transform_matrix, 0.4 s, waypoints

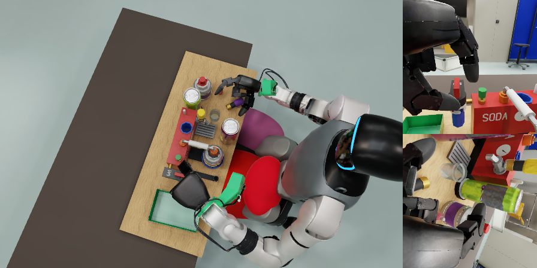R 307 -142 110, 35 89 -28, 88 -22 43, 94, tips -7 29 134, -10 139 127, -42 41 60. L 328 136 211, 32 -33 -89, -71 54 -46, 33, tips 4 -66 130, -1 -108 126, -42 -41 59. Camera 259 236 1110, 9 -24 -97, -93 -36 0
right matrix: -0.321 0.878 0.354 0.307 0.396 -0.215 0.892 -0.142 0.860 0.427 -0.279 0.110; gripper: 0.094; thumb: -0.007 0.029 0.134; index: -0.010 0.139 0.127; middle: -0.042 0.041 0.060
left matrix: -0.627 -0.710 0.321 0.328 -0.776 0.536 -0.333 0.136 0.064 -0.458 -0.887 0.211; gripper: 0.033; thumb: 0.004 -0.066 0.130; index: -0.001 -0.108 0.126; middle: -0.042 -0.041 0.059

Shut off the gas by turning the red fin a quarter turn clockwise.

left matrix: -0.618 -0.696 0.366 0.333 -0.786 0.564 -0.253 0.139 -0.030 -0.444 -0.896 0.189; gripper: 0.030; thumb: 0.004 -0.065 0.130; index: -0.001 -0.108 0.127
